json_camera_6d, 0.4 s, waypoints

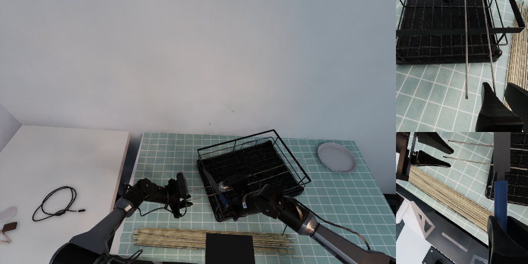R 109 262 696, -33 44 84, 87 -21 45, 15. L -37 265 795, 66 36 66, 24 73 -64, 22. Camera 925, 0 -63 -77
{"right": {"position": [0.109, 0.262, 0.696], "rotation": [-0.370, -0.874, 0.315, 0.869, -0.206, 0.450], "gripper": 0.015}, "left": {"position": [-0.037, 0.265, 0.795], "rotation": [0.714, -0.578, -0.396, 0.240, 0.732, -0.638], "gripper": 0.022}}

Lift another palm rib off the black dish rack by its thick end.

{"right": {"position": [0.109, 0.262, 0.696], "rotation": [-0.370, -0.874, 0.315, 0.869, -0.206, 0.450], "gripper": 0.000}, "left": {"position": [-0.031, 0.267, 0.804], "rotation": [0.716, -0.570, -0.403, 0.242, 0.744, -0.623], "gripper": 0.017}}
